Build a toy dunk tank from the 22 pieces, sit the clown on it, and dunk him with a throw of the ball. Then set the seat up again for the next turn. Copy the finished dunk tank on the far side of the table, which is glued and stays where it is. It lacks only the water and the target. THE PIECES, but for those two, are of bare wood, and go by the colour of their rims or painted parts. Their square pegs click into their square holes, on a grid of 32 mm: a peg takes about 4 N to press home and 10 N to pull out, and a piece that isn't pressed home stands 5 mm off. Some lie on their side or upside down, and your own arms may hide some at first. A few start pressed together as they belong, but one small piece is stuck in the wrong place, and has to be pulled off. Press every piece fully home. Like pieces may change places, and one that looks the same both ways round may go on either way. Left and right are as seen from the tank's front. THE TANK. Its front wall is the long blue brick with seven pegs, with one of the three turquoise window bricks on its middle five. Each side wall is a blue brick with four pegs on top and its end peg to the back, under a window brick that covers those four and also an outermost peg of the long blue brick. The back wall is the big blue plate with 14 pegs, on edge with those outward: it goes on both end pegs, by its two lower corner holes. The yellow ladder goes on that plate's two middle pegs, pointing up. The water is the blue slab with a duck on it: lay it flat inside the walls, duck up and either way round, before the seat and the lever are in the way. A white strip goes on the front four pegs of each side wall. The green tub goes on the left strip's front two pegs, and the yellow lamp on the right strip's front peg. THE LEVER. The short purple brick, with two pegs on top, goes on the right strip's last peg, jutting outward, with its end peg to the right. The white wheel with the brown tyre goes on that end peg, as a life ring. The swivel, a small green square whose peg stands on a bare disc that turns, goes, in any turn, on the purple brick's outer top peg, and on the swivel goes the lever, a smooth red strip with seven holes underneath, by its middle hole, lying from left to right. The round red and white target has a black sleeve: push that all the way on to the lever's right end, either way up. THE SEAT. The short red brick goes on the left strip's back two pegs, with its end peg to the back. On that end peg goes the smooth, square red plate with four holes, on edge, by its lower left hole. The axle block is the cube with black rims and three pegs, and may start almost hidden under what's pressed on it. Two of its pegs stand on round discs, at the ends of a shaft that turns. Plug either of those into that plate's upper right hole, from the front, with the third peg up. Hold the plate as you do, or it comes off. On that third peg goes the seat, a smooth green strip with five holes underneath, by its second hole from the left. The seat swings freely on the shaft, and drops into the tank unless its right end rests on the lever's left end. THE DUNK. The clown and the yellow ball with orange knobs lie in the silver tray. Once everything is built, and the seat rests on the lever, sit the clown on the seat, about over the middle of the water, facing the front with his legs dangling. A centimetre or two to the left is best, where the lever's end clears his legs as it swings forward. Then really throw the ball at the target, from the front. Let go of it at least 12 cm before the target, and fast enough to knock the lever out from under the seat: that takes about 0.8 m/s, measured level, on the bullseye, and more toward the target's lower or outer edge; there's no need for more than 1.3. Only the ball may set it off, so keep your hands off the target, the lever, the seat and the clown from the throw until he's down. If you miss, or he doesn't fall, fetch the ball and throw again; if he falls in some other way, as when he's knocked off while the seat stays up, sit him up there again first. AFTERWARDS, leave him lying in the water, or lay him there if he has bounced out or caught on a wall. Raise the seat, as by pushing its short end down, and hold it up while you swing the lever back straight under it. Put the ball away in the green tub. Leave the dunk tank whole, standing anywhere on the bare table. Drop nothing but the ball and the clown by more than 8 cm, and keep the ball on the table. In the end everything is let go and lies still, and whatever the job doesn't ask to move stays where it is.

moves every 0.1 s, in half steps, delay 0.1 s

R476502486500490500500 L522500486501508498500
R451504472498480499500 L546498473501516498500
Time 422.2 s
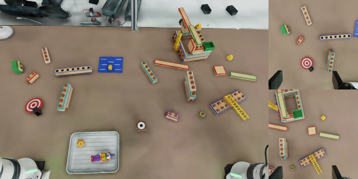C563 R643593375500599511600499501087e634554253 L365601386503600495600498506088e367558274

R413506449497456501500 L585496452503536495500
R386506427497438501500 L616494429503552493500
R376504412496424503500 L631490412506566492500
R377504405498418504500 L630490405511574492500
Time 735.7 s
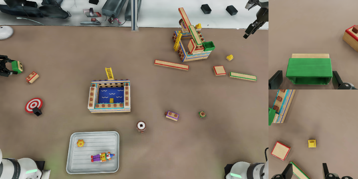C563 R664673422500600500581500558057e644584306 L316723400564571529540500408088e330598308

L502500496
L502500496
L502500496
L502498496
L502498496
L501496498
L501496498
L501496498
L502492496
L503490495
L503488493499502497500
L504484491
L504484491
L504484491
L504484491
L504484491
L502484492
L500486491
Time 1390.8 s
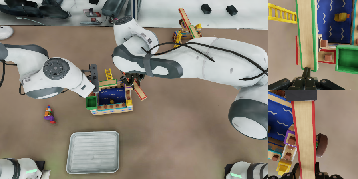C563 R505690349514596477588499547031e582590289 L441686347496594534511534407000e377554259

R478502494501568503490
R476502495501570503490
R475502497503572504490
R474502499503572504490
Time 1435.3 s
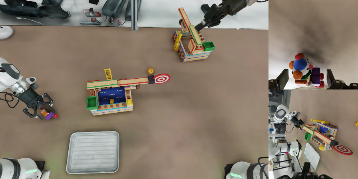C563 R566622379423558473551581531000e625563281 L385722319550572452567502574071e378570296

hold
L502500501501500498460
L502500501501500498460
L502500501500500500460
L502500501500500500460
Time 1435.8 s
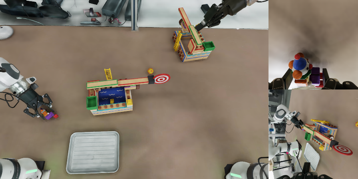C563 R566622379423558473551581531000e625563281 L385722319551572452567502574050e378570296

L502500501500500500460
L502500501500500500460
L500500500500500500460
hold
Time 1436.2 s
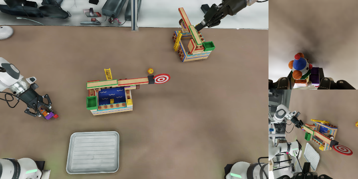C563 R566622379423558473551581531000e625563281 L385722319550572452567502574043e378570296

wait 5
L500476500
L500450500
L511408505508506493490
L522368509518510486490
L547352514535520474490
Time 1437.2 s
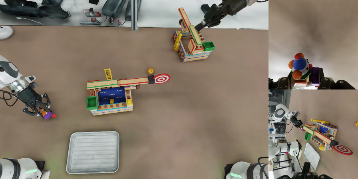C563 R566622379423558473551581531000e625563281 L384717319550571450570502572043e377568293

L566348514550528466490
L581372506558536462490
L589398499562542459490
L592424498566546461490
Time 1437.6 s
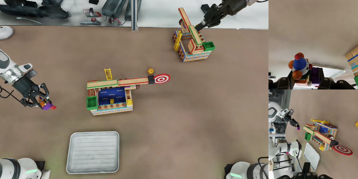C563 R566622379423558473551581531000e625563281 L392698325554572457578478559043e371559277

L594442503567546463490
L599452512568544464490
L600456515568542464490
L599458516570542465490
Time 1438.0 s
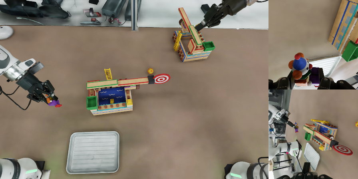C563 R566622379423558473551581531000e625563281 L405690327556574464583450527043e368555265

L594458516571542468490
L592456516572542470490
L590454517572542470490
L590452517573542473490
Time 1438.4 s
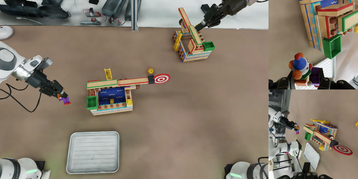C563 R566622379423558473551581531000e625563281 L418686331560576474576436488043e368554260

L588452516572542475490
L586452515573540477490
L586452515572540479490
L585452517573542482490
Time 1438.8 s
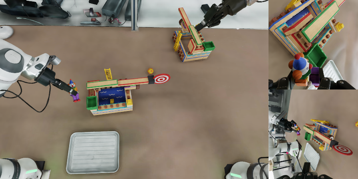C563 R566622379423558473551581531000e625563281 L432682335564575484560438449043e367554257

L585450517574542485490
L588450520575542487490
L593446525575540487490
L601442531576540490490
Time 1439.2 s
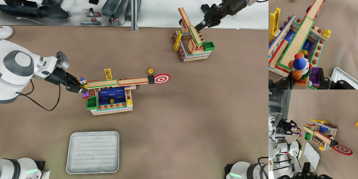C563 R566622379423558473551581531000e625563281 L446677338567574495540458418043e368554255

L609440537575540492490
L603466539564534495490
L595496542552526498490
L559540539533514500490
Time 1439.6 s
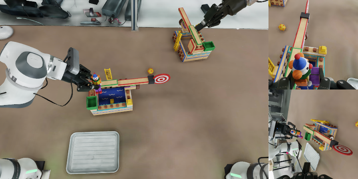C563 R566622379423558473551581531000e625563281 L462670341570571505519488403043e372554255

L529574536521506503490
L509576533511500505490
L500564529509496504490
L499534524508496502490
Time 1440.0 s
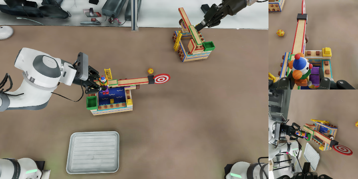C563 R566622379423558473551581531000e625563281 L468678343570571507513496401043e380555261

L499510520507496499490
L498498517507496499490
L498492514505496498490
L497492512505496498490
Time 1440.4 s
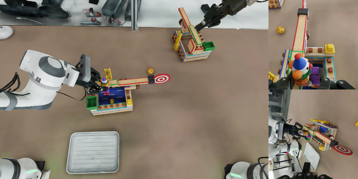C563 R566622379423558473551581531000e625563281 L468682344570571507513497401043e384556264

L497494512505496498490
L495494511505496498490
L495494511505496498490
L497494512505496498490
L495494511505496498490
L495494511505496498490
L495494511505496498490
L495494511505496498490
L495494511505496498490
L495494511504496500490
L496496509
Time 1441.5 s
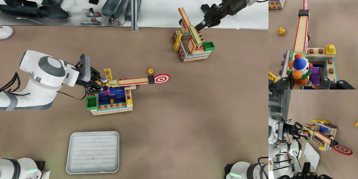C563 R566622379423558473551581531000e625563281 L468682345570571508514498401043e384556264

L497496505
L499496502
hold
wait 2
L497496501
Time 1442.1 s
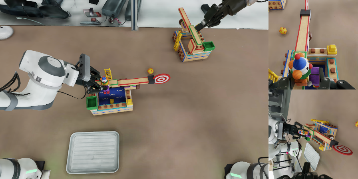C563 R566622379423558473551581531000e625563281 L468682346570571509514499401043e384556264

hold
L497496501
hold
hold
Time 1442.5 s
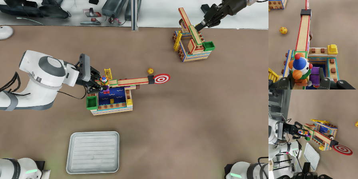C563 R566622379423558473551581531000e625563281 L468682346570571510515499401043e384556264

hold
L501496498
L501496498
L498498504
L497500510499500497490
L496500513
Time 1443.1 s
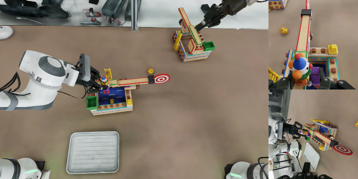C563 R566622379423558473551581531000e625563281 L467682346570571510515499401043e384556264

L497504516500500496490
L499506515
L499510515498502495490
L500514513495502496490
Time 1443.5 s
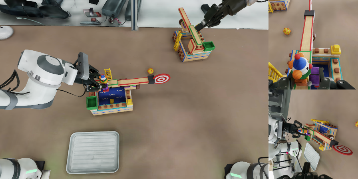C563 R566622379423558473551581531000e625563281 L466681348571570511516500401043e383556264

L501518512
L502522510
L505524509
L505522507
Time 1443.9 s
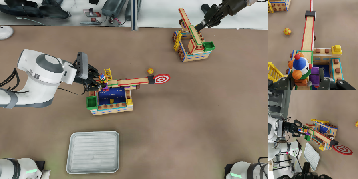C563 R566622379423558473551581531000e625563281 L466681349571569511516499401043e384557265

L504518506
L504514506
L504512506
L504512506
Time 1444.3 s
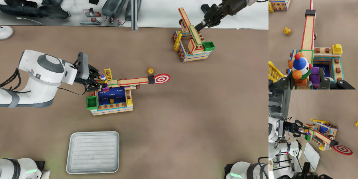C563 R566622379423558473551581531000e625563281 L466682349571569511516499401043e384557266

L502512505
L502512505
L502512505
L502512505
L502512505
L502512505
L502512505
L503510504
L502506501
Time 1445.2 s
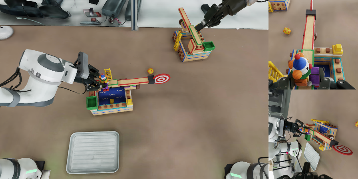C563 R566622379423558473551581531000e625563281 L466683350572569510515498401043e385557267

L501504498
L501504498
L501504498
L501504498
L501504498
L501504498
L501504498
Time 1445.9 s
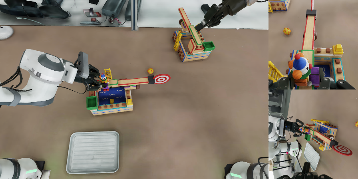C563 R566622379423558473551581531000e625563281 L466683350572568509515498401043e385557267

L501504498
L499504497
L499504497
L499504497
L499504497
L499504497502500501528
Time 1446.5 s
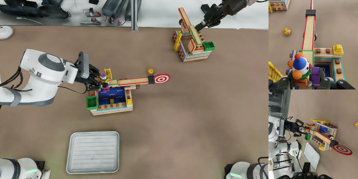C563 R566622379423558473551581531000e625563281 L467683350572569509515498401043e386557267

L499504497502500501528
L498504499500500500528
L498504499500498500523
L497496501500498500511
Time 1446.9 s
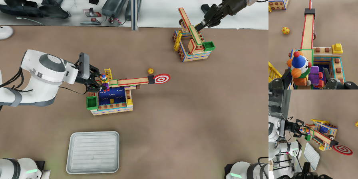C563 R566622379423558473551581531000e625563281 L467685350572569509514498401065e386558268

L498490504
L498486504
L498486504
L496488503
L496488503
L497488501
L497488501
L497488501
L497488501
L479472497
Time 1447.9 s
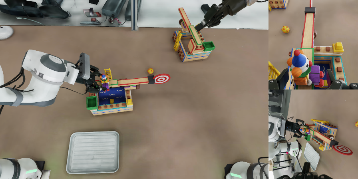C563 R566622379423558473551581531000e625563281 L467685350571570509514498401070e387558268

L461454493
L456416494498496499500
L452382488495494502500
L476354491489488504500
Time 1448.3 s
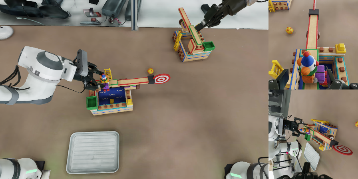C563 R566622379423558473551581531000e625563281 L465682352571570510515499401070e385557267

L497340492484482506500
L526350501480474510480
L551368514478470514480
L582404537476464517480
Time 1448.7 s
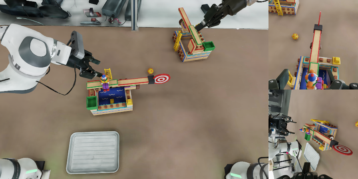C563 R566622379423558473551581531000e625563281 L466657354567573511526491404063e373554257

L603436558475462519494
L619474575474458521500
L630504589474458523500
L635532598474456523500
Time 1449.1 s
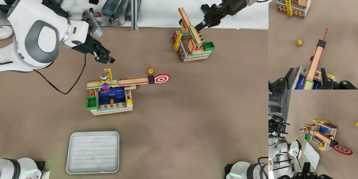C563 R566622379423558473551581531000e625563281 L481642360559579515545483412050e378555258

L637546599474456523500
L629562596475454524500
L624574588478454523500
L607600578481452522500
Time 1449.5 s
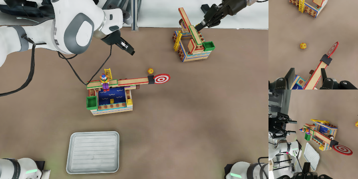C563 R566622379423558473551581531000e625563281 L500646371548586517566478428050e395561271

L590624572482450523500
L569648564484452523500
L556660558487454523500e605618568
L547664554490458520500e594624563
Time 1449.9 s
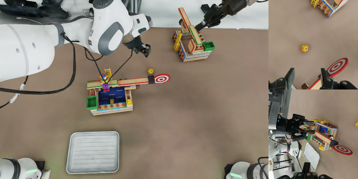C563 R566622379423558473551581531000e625563281 L514663378536592519583478449050e412574281

L542664551491460518500
L537652547492468516500
L534642545495472515500
L526620543498480513500
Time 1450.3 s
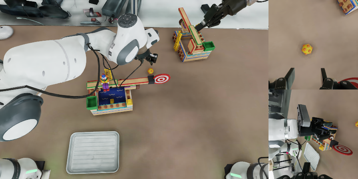C563 R566622379423558473551581531000e625563281 L522687382527595519592481466050e424590288

L519602543501486512500
L509578537502492510500
L500558531503494508500
L494536526501494507500
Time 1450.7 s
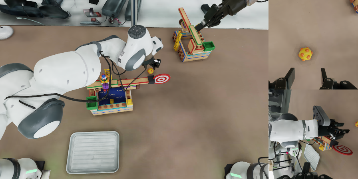C563 R566622379423558473551581531000e625563281 L526701385524595519594482471050e430603291

L487520523501494507500
L484512519501494507500
L481510517501496507500
L480512515500496509500
